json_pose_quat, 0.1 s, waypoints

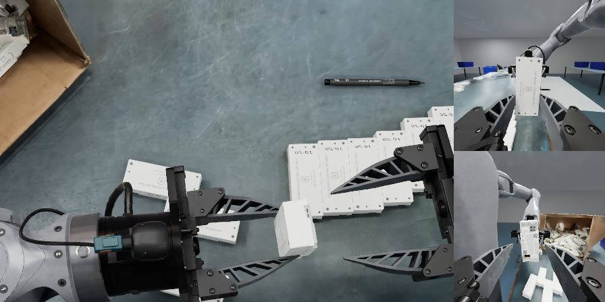R 224 -109 296, -14 99 -1, 99 14 0, 54. L 220 -56 264, 14 -99 -1, -99 -14 0, 37. Camera 109 -6 857, 30 0 -95, 0 -100 0
{"right": {"position": [0.224, -0.109, 0.296], "rotation": [0.533, -0.467, -0.534, -0.461], "gripper": 0.054}, "left": {"position": [0.220, -0.056, 0.264], "rotation": [0.462, 0.537, -0.464, 0.532], "gripper": 0.037}}

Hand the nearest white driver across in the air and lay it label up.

{"right": {"position": [0.224, -0.099, 0.296], "rotation": [0.531, -0.467, -0.535, -0.462], "gripper": 0.055}, "left": {"rotation": [0.463, 0.536, -0.464, 0.532], "gripper": 0.025}}
